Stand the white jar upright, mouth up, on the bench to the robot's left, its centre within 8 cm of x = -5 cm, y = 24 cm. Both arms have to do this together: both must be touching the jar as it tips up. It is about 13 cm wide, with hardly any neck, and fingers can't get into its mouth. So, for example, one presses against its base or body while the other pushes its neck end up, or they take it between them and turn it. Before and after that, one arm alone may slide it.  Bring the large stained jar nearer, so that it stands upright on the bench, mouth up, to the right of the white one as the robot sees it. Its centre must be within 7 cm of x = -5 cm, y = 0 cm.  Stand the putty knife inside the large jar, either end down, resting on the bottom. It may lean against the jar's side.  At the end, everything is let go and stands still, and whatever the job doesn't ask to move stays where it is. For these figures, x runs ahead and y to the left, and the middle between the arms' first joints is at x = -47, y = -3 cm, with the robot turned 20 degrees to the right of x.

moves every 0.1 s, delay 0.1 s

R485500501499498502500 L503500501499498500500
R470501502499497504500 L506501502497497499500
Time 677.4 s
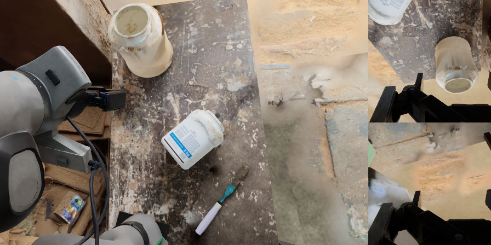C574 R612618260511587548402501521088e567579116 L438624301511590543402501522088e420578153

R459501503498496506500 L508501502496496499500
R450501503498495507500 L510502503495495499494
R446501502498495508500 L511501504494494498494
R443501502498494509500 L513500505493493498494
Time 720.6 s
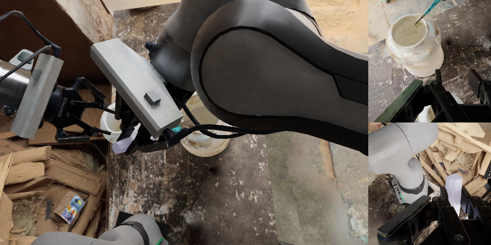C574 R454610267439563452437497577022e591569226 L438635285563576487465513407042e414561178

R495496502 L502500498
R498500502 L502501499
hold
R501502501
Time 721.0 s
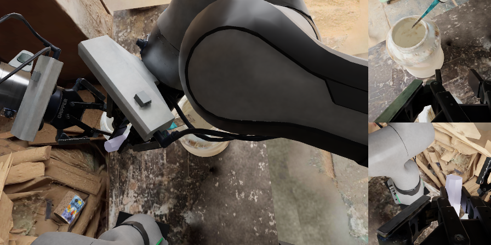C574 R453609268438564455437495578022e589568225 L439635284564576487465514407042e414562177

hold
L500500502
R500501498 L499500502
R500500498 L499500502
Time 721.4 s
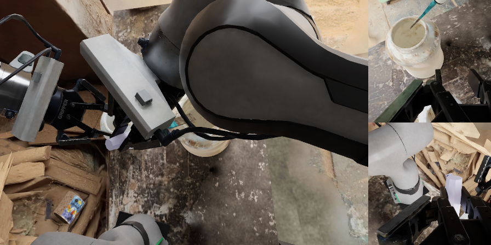C574 R453609268438564455438495578022e589568225 L439635284564576487465514407042e414562177

R500500498 L499500502
R500500498 L499500502
R500500498 L499500502
R500500498 L499500502
R501499498
R501498499
R501498499
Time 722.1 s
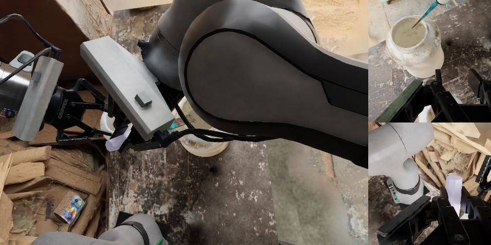C574 R453610268438564455438495578022e590568225 L439635284564576488465514407042e414562177

R501498499
hold
hold
hold
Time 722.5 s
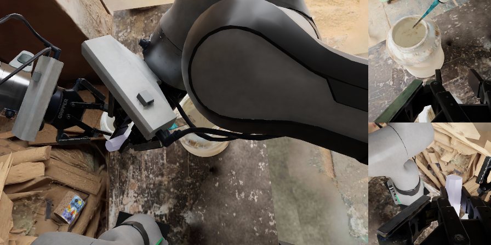C574 R453609268438563454438495578022e590568225 L439635285564576488465514407042e414562177

hold
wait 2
R507509510498501501490
R515517520496501504490
R516519521496501504490
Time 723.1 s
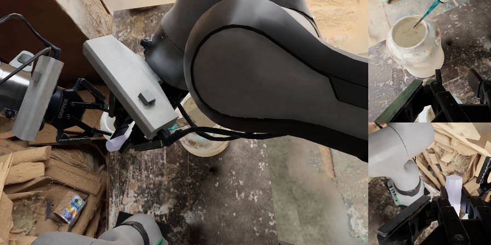C574 R454610269437563454438495578022e592569226 L439635285564576488465514407042e414562177

R519524525495503506490
R519526526494505507490
R518526526494506507490
R519529525494507507490
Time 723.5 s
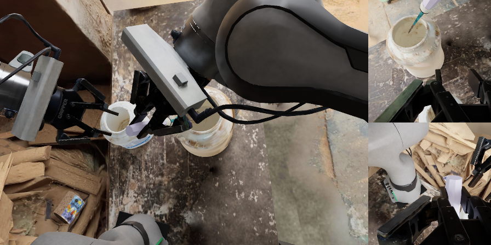C574 R460618277432557454442495581022e597573229 L439635285564576488466514407042e414562177

R519532525494508507490
R517531523494508507490e524520511
R517534521494508507490e525522511
R517536519494508508490
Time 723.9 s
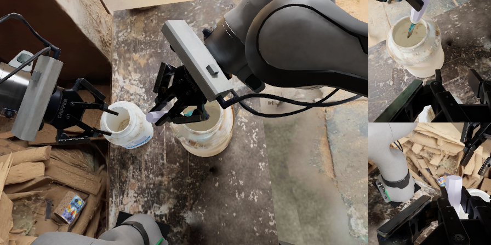C574 R466627285424550458449496586022e604578232 L439635285564576488466514407042e414562177

R517536517495508507490
R517539514495506507490
R517541512495504507490
R516539510496502506490
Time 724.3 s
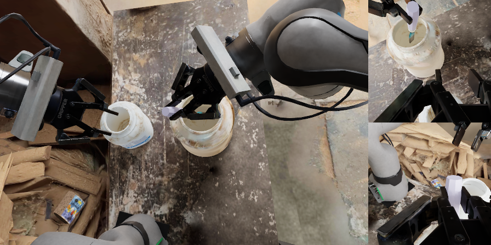C574 R472638289419544461456497590022e610584235 L439635285564576488466514407042e414562177

R515541510496501506490
R514542510497501505490
R511537508498501504490
R508532507498501503490e509526511
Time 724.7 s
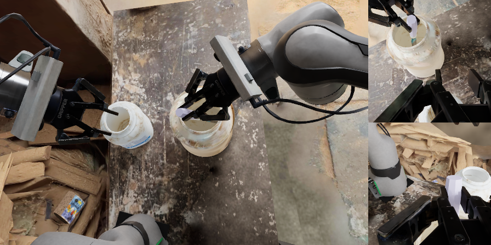C574 R476650292416538461457497590022e614591238 L439635285564576488466514407042e414562177

R505525505e507522510
R504522505
R503517504
R503513504
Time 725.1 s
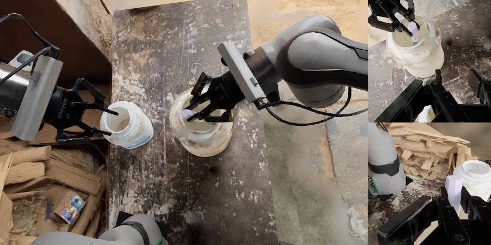C574 R477655292415535461458498591022e616596240 L439635285564576488466514407042e414562177

R502510503502499499522
R502508503502499498522
R502508503502499498522
R502508503501499498513
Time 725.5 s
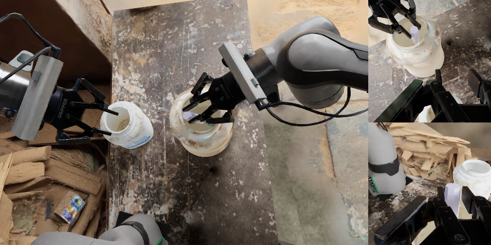C574 R477656292415535461457498590044e617597240 L439636285563576488466514407042e414561177

R502507503
R501506503
R501505503
R500503503
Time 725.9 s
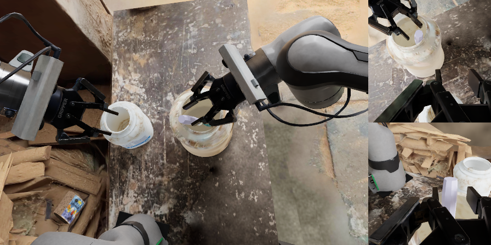C574 R478657293416536461457497590044e616597240 L439635285563576488465514407042e414561177

hold
hold
hold
R504494500
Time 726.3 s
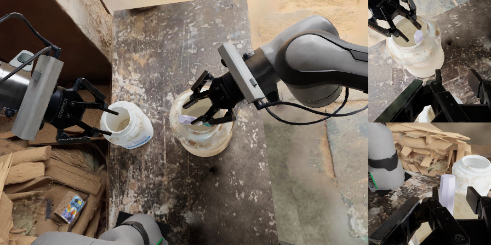C574 R478658294416537461457497590044e616598241 L439635285563576488465514407042e414561177

R508490502
R512482504
R515476505
R520462505
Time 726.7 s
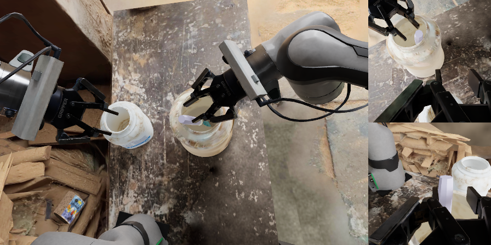C574 R479655295416536460456497590044e617597240 L439635285563576488465514407042e414561177

R523452505
R523447504
R520447502500501497500
R514464498501501496500
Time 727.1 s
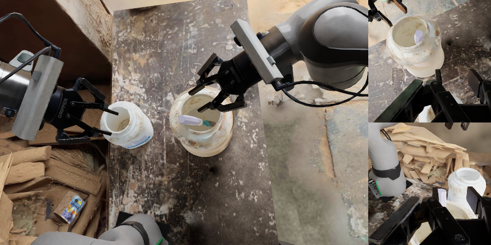C574 R484641298415533460456496590044e619596238 L439635285563576488465514407042e414561177

R507481495501501495500
R503494492500500495500
R501500492500500496500e498488493
R501500492499500496500
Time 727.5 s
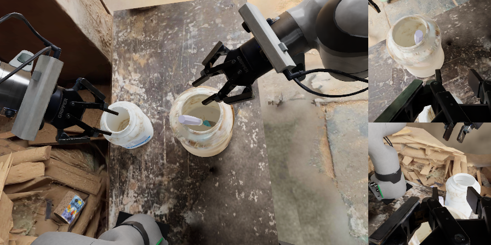C574 R486636299415534460457496590044e620593236 L439636285563576488465514407042e414561177

R501500493499500497500
R501500493500500497500
R501500494
R501501495
